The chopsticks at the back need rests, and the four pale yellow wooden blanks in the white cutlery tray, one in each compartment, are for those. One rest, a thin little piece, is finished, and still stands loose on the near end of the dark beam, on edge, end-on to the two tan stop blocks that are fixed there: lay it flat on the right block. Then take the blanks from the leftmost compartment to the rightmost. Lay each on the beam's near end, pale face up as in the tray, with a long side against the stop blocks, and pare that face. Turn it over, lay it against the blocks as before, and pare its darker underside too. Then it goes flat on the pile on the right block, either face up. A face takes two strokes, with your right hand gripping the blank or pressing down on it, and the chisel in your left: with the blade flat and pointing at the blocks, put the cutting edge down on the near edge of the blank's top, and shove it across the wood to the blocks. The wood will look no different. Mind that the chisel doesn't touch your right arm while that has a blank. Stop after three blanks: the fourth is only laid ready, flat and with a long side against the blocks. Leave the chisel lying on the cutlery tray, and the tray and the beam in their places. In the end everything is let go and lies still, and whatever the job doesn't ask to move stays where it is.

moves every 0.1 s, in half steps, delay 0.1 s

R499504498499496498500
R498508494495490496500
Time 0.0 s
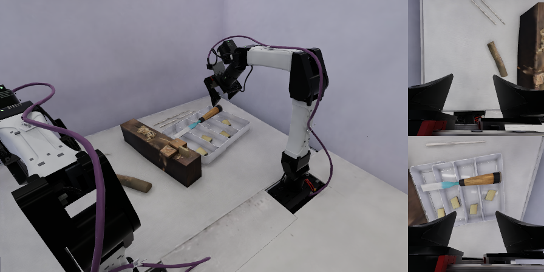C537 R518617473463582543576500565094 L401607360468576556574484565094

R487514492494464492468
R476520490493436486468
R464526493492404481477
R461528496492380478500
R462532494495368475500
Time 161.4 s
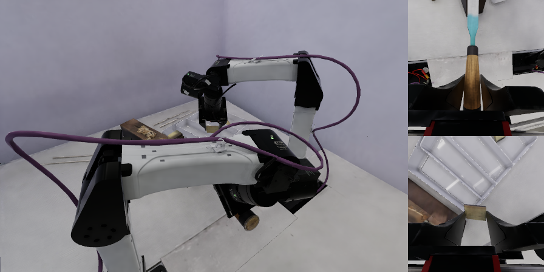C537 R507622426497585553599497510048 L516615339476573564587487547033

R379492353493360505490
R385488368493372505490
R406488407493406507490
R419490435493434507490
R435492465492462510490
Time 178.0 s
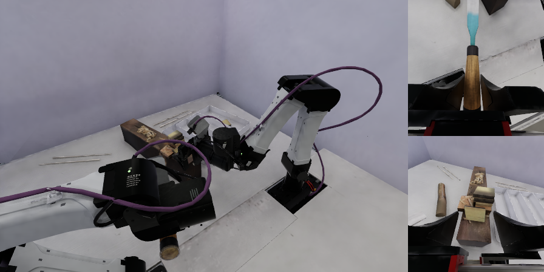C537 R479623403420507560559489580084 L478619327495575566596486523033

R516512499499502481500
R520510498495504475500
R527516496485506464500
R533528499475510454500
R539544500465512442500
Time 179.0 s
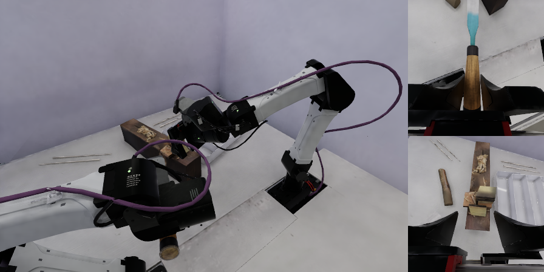C537 R479616400431548554560496580086 L478619327495575566596486523033

R567578488424512397500
R571572483417510394500
R552568491422510405500
R538564498430508417500
R521564510453508442500
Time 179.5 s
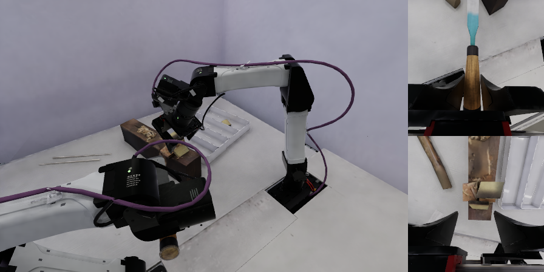C537 R478621401464589528564502577086 L478619327495575566596486523033

R507558517473508465500
R518548512489506476500
R520532511495504482500
R518524509497504485500
R520524511497504485500
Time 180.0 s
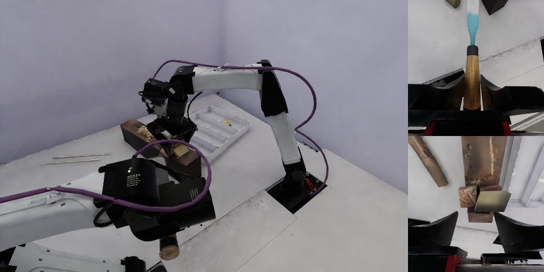C537 R476626402477596515566504575086 L478619327495575566596486523033

R520528511499504484500
R521528512499504484500
R520528511499504484500
R521526512499504484500
R520524511498504487500
R515516507499502491500
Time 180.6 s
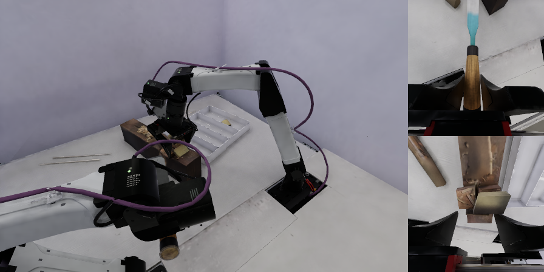C537 R477628403481597515567502574086 L478619327495575566596486523033

R508504502
R504502499
hold
hold
hold
R502502499502500499460
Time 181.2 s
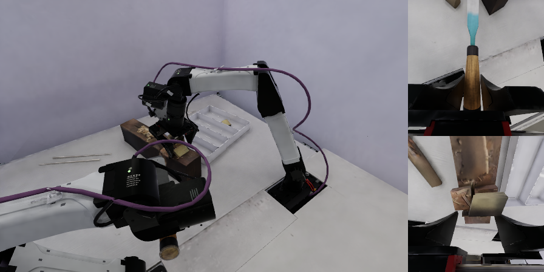C537 R479629404483598514568501573086 L478619327495575566596486523033

R502502499502500499460
R502502499502500499460
R502502499500500500483
R502502499500500500484
R500500500500500500484
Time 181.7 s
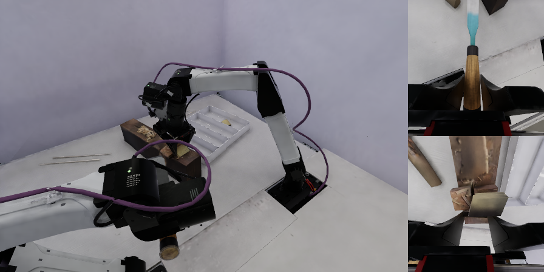C537 R479629404483598514568501573053 L478619327495575566596486523033

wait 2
R500498500
R502496499
R512488492
R520480486501500497490
R510468490511502512490
R498454494521504527490
R480436502544508557490
R455420512565510584490
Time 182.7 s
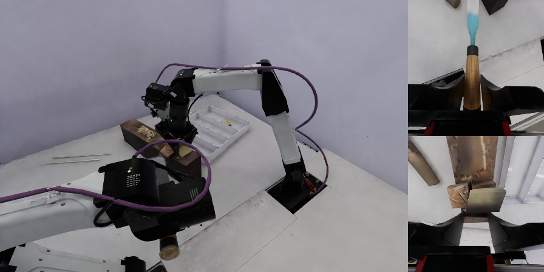C537 R481629403482597519568499573053 L478619327495575566596486523033

R451416514575510601490
R450410512577510608490
R456416511568508599490
R461422510562508591490
R464424508557506582490
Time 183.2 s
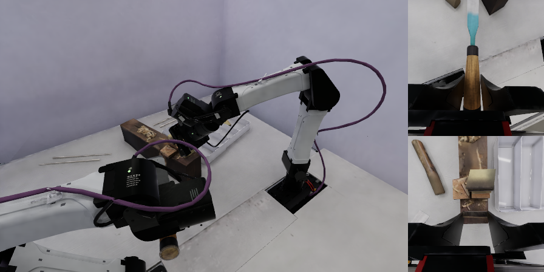C537 R483626402446568550567498574053 L478619327495575566596486523033

R470426506551506577490
R473416504548506576490
R475408503543506577490
R481410501539506575490
R487412499534506574490
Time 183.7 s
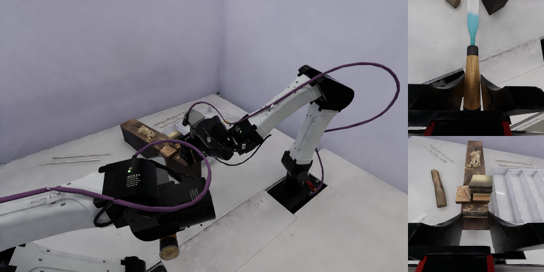C537 R483625402429531563565496576053 L478619327495575566596486523033

R490428500531504566490
R496452498529502556490
R498474497524500542490
R497484495517500532490
R494486495509500523490
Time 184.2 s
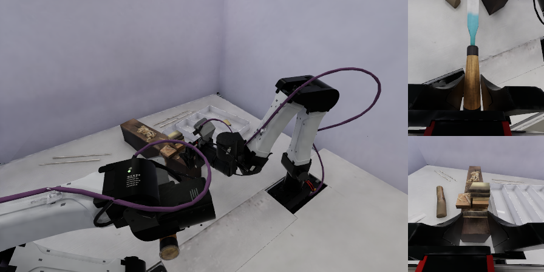C537 R482625402425503566566496575053 L478619327495575566596486523033

R494494495505498514490
R495496493503498508490
R495498493
R495498493
R495498493
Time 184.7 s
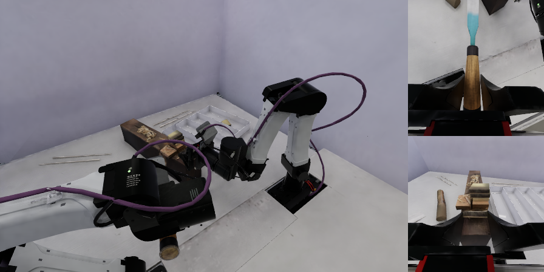C537 R482625403425497566567498575053 L478619327495575566596486523033

R495498493
R495498493
R495498493
R495498493
R498498494
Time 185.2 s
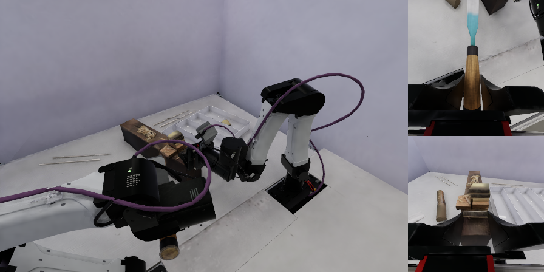C537 R482625403425496567567498575053 L478619327495575566596486523033

R497498495
R498498497
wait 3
R497500499498500504490
R497504499498500501490
R499508498
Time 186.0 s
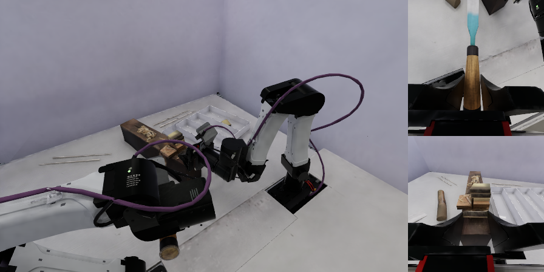C537 R482625402425495566566498575053 L478619327495575566596486523033

R499508498500500500534
R499508498499500498534
R502504499501500494530
R504494499
R506490498499500491500
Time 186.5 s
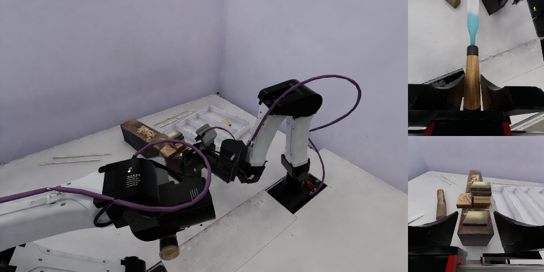C537 R482626402425496566566497575085 L478619327495575566596486523033

R509486496496500488500
R514488495491502480500
R517496496486504473500
R520510498479508466500
R523518499474508459500
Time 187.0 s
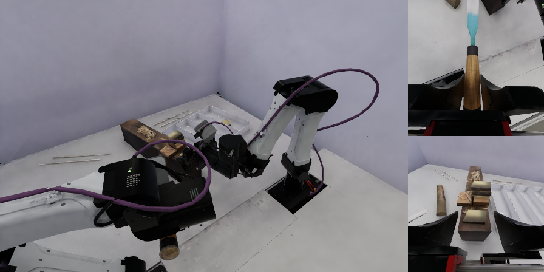C537 R483624401424505565565494576085 L478619327495575566596486523033

R529524500468510454500
R533524502463512450500
R534522503458512449500
R537520504454514447500
R543520507449514443500
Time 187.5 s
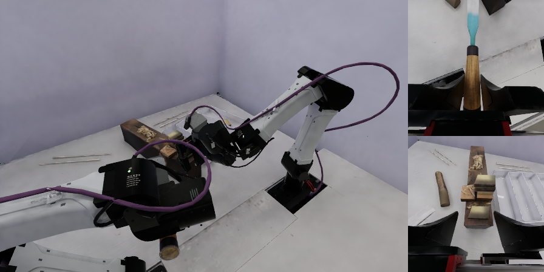C537 R483624398430533563565495575085 L478619327495575566596486523033

R548520503445516438500
R557528495436514425500
R566536486428514413500
R558528489426512417484
R548516489428512423484
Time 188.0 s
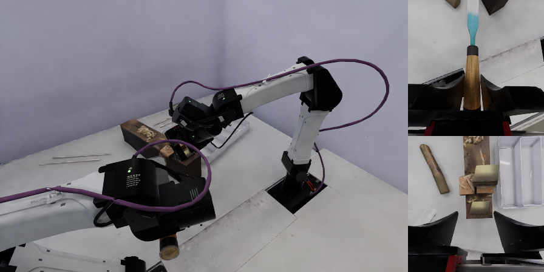C537 R484624397451573548569499572084 L478619327495575566596486523033

R524514503449512450488
R499512516469512473500
R500518517486508487500
R496514519496508498500
R498512518500506500500
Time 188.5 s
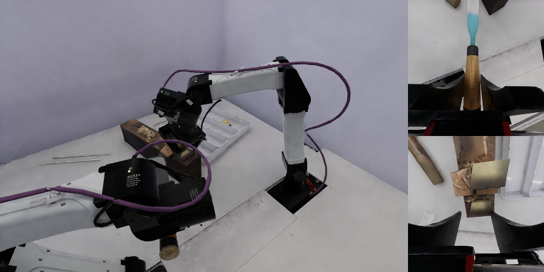C537 R483628397472592529573500569070 L478619327495575566596486523033

R499514520501506502500
R505516518502506499500
R507516517501506497500
R507516517501506497500
R507510517501506497500
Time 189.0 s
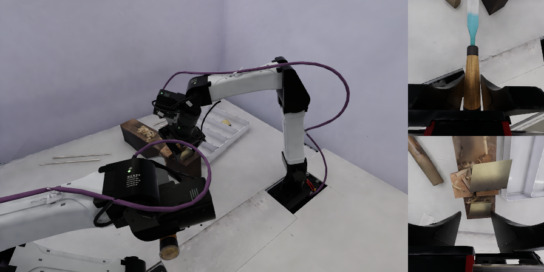C537 R483629397473592528573501568070 L478619327495575566596486523033

R505504518502506499500
R507504517502506499500
R507506517501506497500
R506504515501506497500
R504502509
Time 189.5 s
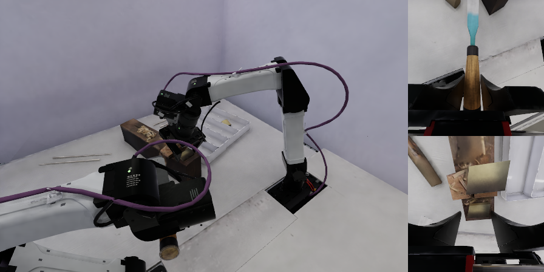C537 R483630399473592528574501567070 L478619327495575566596486523033

R503500505
hold
hold
R503500501502500499466
R503500501502500499466
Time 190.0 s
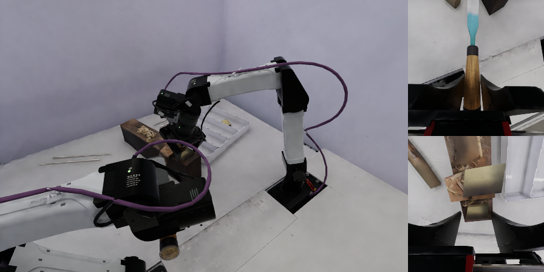C537 R483630399474592529575501566066 L478619327495575566596486523033

R503500501502500499475
R503500501502500499488
R503500501502500499488
R503500501502500499488
R501498502
hold
R503490501503500501490 L518498502502498496490
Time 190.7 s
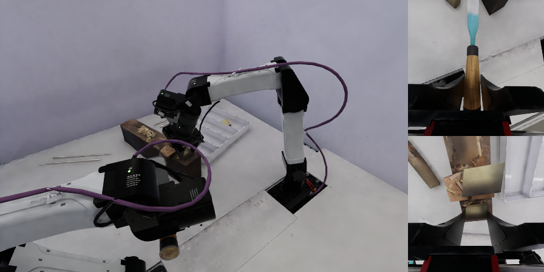C537 R484630399474592529575500566049 L478619327495575566596486523033

R506484501506500501490 L537494501503498493490
R504476499 L572490509503498493490
R502466499505500504490 L603484519503502493490
R494468502503498505490 L625482533503490493490
R483472500498496508490 L636484542503480491490
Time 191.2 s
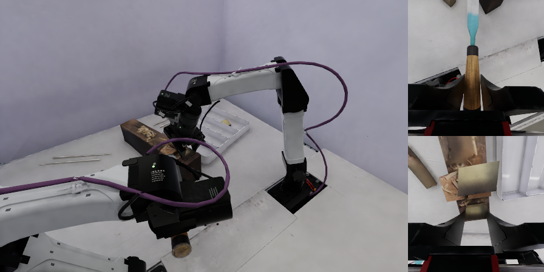C537 R485630400477592531575497566049 L486618328492575565596488525033

R477480501497496509490 L641486563502462492490
R476488504496496508490 L640490583501448494490
R473494504495496506490 L626488598501440494490
R473496507493496505490 L610492599501438497490
R475494505495496506490 L571498582500452500490
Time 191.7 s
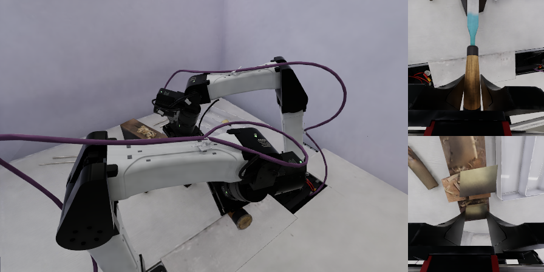C537 R484629401476592531576498565049 L513617341479576562589488545033

R478492503496496505490 L541498566500464500490
R482488498497494507490 L501498540498478501490
R482486498496494508490 L480494528497484502490
R483488497496494508490 L473496514496490505490
R483486497496494508490 L476496507496494505490
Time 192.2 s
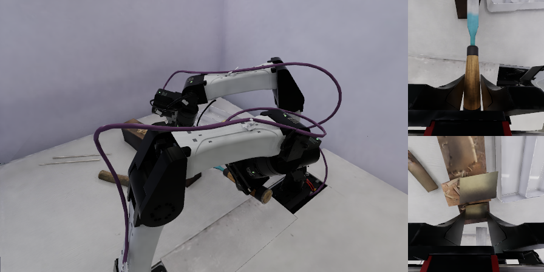C537 R483630402477592531576497565049 L525618356467575557575484564033

R484488499497496507490 L483498497496496505490
R486488500497496507490 L487500495496498505490
R490492500 L488500494496498505490
R494498499 L488500494496500505490
L488500494496500505490
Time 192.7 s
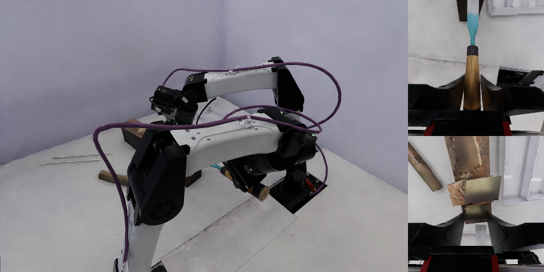C537 R481629402474592529575501567049 L524617358466575556574484566033

L488500494496500505490
L488500494496500505490
L491500494
L495500496
hold
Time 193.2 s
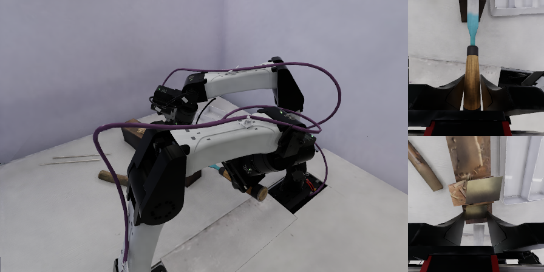C537 R481629402473592528574501567049 L522617357465575555574486566033

hold
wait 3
R495500503 L501498504
R490502507 L499498506
R486504512500498500490 L492498513
R484508516 L485496517
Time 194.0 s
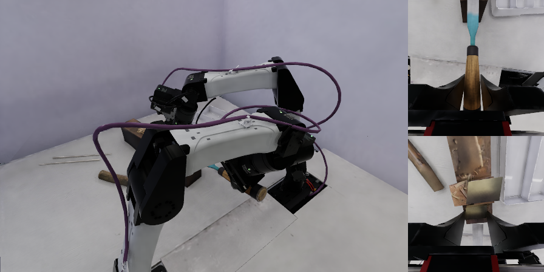C537 R480628402473592528574502567049 L522617357464576555574487566033

R490512514 L484498516
R492512513 L485498513
R492512510503502501490 L492496506
R491512508 L494496502
R491516508 L498492501504504495490
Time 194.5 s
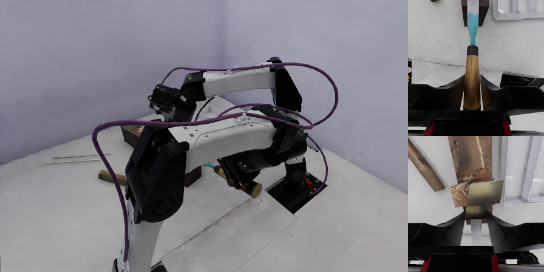C537 R480628402473592527574502567049 L519618360462576553573489568033

R490522507502502503490 L501492502503502493490
R495524506 L500498500503502493490
R499526506503502501490 L500504500504502495490
R497516507 L497506499504502495490
R496504508 L496504498502502496490
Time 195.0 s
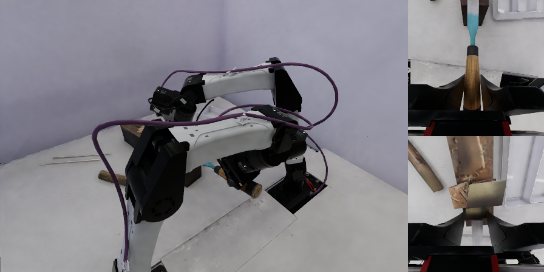C537 R480630402473593527574502568049 L519619360462576553573489568033

R496502508 L496498498504504495490
R496502508 L497492499504502495490
R496502508 L497492499504504495490
R496502508 L499490498504502495490
R496502508 L499490498504502495490
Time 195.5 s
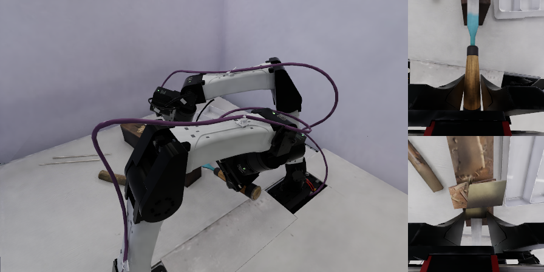C537 R480630402473593527574502568049 L519620360462576553573489568033

R496502508 L499490498
R496502508 L499494498
R497502507
R497502507
R497502507 L501504502
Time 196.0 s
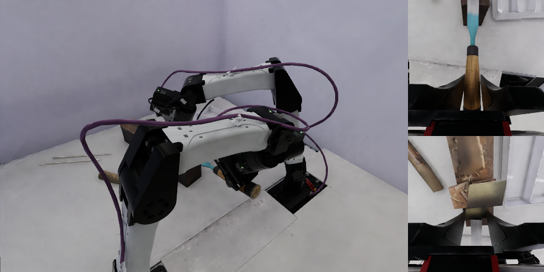C537 R480630402473593527574502568049 L519619359464576554573486567033

R497502507
R497502507
R497502507
R497502507
R497502507 L502502499
R496502505
R496502505 L507512500502500499490
R495502503 L509520503
R495502503 L506528501500502500490
R495502503 L500528500498500501490
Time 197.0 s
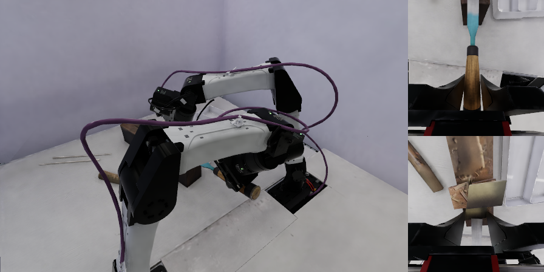C537 R480630402473593527574502567049 L519620359464576554573487567033

R495500503 L495522506499502503490
R495500503 L490514514500504500490
R495500503 L483508524
R495500503 L473502538
R495500503 L471494542504498492490
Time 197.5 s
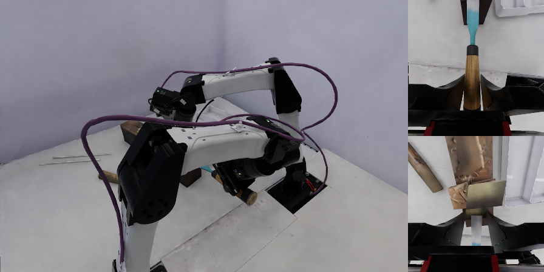C537 R480631402474593527574502567049 L517625361463576554575490565033

R495500503 L473492538506498491490
R495500503 L480486524508498494506
R495500503 L480480521510496500500
R495500503 L480472524515494507500
R495500503 L478464525519494514500
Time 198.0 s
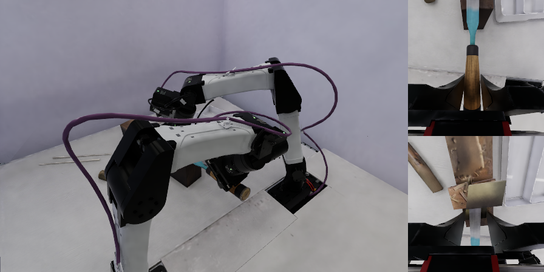C537 R480631402474593527574501567049 L514625363465577554574488566033

R495500503 L484462526519494514500
R495500503 L489460530521494512500
R495500503 L491466523520494511490
R495500503 L496478515517492510490
R495500503 L505480497508494509490
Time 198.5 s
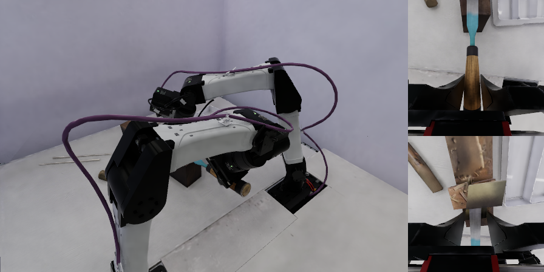C537 R480631402474593527574501567049 L514622364464575556574486566033

R495500503 L512478482501496509490
R495500503 L520472469495498503490
R495500503 L529468461492502498490
R495500503 L526474470494500495490
R497500502 L522482480494500495490
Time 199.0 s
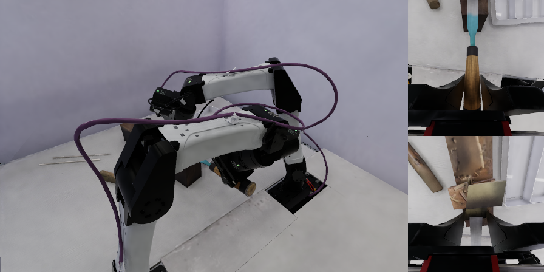C537 R480631402474593527574501567049 L516617361463574556574487566033

R495500503 L514494488495498496490
R495500503 L512500492
R497500502 L510502493
R495500503 L510502493
R495500503 L510502493
R495500503 L510502493
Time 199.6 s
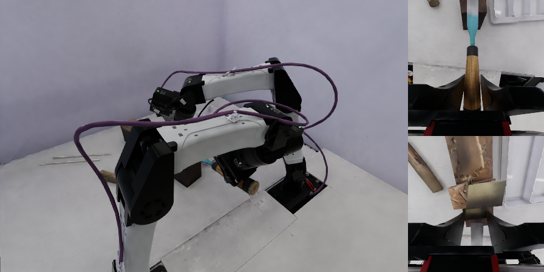C537 R480631402474593527574501567049 L517616360464575556574486565033

R495500503 L510502493
R495500503 L508502494
R495500503 L505500497
R495500503
R495500503
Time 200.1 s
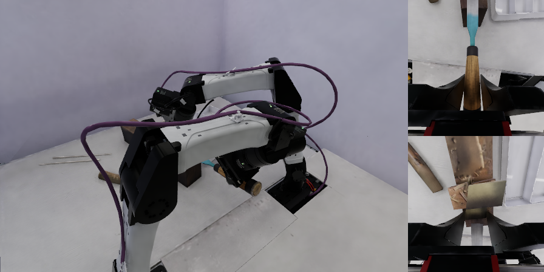C537 R480631402474593527574501567049 L519616359464576554574487566033

R497500502
R495500503
R495500503
R495500503 L499502503
R495500503 L499502506
R495500503 L500516507502500499490
R495500503 L504530509502500496490
R495500503 L499542506502500499490
R495500503 L494548502501500502490
R497500502 L490532507501502502490
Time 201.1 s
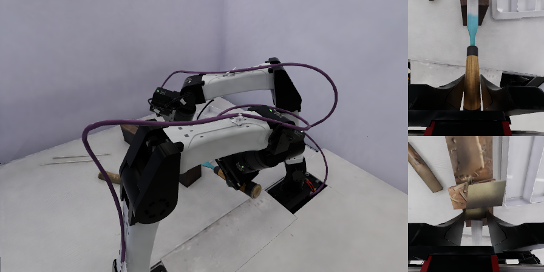C537 R480631402474593527574501567049 L519619359464576554574488567033

R495500503 L486518512500504500490
R495500503 L479510522
R495500503 L471506532
R497500502 L462500541504502495490
R495500503 L461496542505500494490
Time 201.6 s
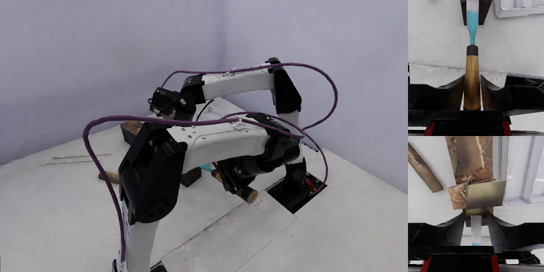C537 R480631402474593527574501567049 L517624361463576553574490566033

R495500503 L466490528507500495506
R495500503 L474486518509500499500
R497500502 L475476517513498505500
R497500502 L474468518518498512500
R497500502 L476464519518498512500
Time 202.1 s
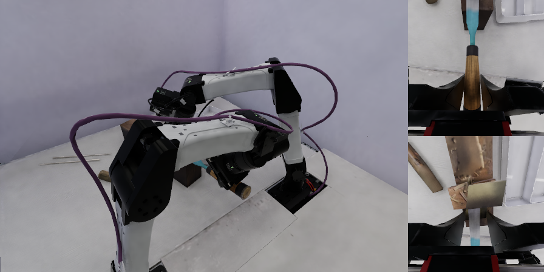C537 R480631402474593527574501567049 L514624364463577553573489567033

R497500502 L483460521520498511500
R497500502 L485464517518496509490
R497500502 L486470512516494509490
R495500503 L500474486508498509490
R497500502 L514474461503500508490
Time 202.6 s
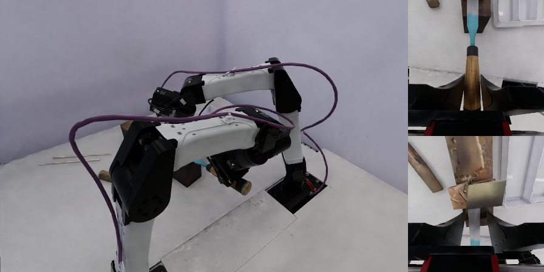C537 R480631402474593527574501567049 L514621364462575555572487568033

R497498499 L532474441498506504490
R499498498 L541476433498510501490
R510492490 L525482420497520499490
R525488483501502502490 L510488406498530497490
R534466479504502499490 L476492402498534497490
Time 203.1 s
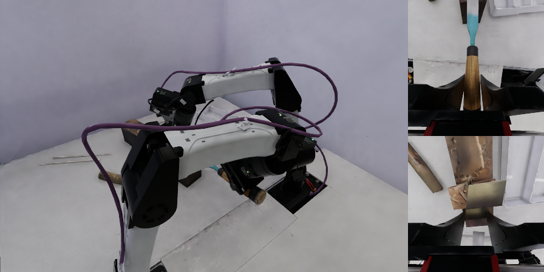C537 R480631402474592528574501567049 L522617353466574558578488561033

R545446477505500497490 L449488404499536496490
R547420480 L454484440500524493490
R550394480502498496490 L470488470501516494490
R538384474498496501490 L490500492499508498490
R531390471496496505490 L495514496498506504490
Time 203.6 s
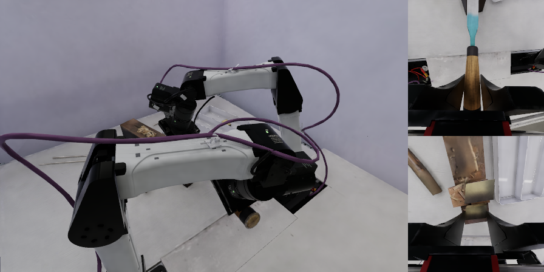C537 R480623404474589536576497565049 L516614339478575562586485549033

R527422476491492501490 L496512498499504503490
R522450482488488496490 L496512498
R516474501484486491490 L497512499
R510490518484486487490 L497510499
R508506529481488484490 L499506498
